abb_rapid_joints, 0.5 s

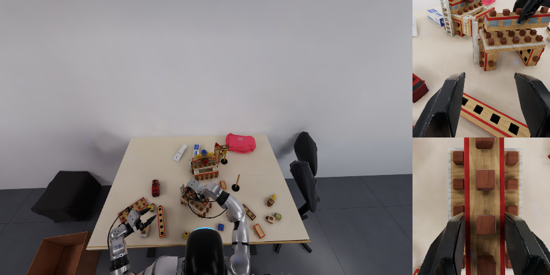R joints -104 -24 55 29 82 80 3, 334 53 132, 25 42 -87, 84 -54 -2, 31. L joints 9 54 44 -7 -44 25 -70, 227 265 159, 70 -67 -24, -69 -72 2, 45. Camera -61 -8 1004, 70 1 -72, 2 -100 1
T_ROB_R: MoveAbsJ [-103.8,-24.3,55.1,29.2,82.0,79.9,2.6], vmax, fine, tool0;
T_ROB_R: g_MoveTo 31.3;
T_ROB_L: MoveAbsJ [9.4,54.3,43.9,-6.8,-43.9,25.4,-69.7], vmax, fine, tool0;
T_ROB_L: g_MoveTo 45.5;

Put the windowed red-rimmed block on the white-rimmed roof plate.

T_ROB_R: MoveAbsJ [-103.3,-23.7,57.5,30.1,81.9,77.0,1.9], vmax, fine, tool0;
T_ROB_R: g_MoveTo 0.0;
T_ROB_L: MoveAbsJ [9.6,54.8,44.6,-6.0,-43.7,25.1,-69.5], vmax, fine, tool0;
T_ROB_L: g_MoveTo 46.2;
